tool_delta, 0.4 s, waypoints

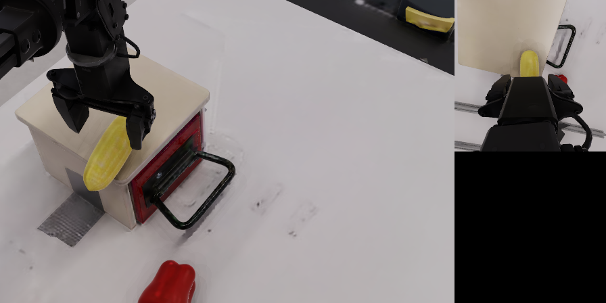R -112 454 369, 1 100 0, 93 -1 -36, 52. Camera 615, 0 80 59, 100 0 0

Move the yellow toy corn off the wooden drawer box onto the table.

R498499536500500500500
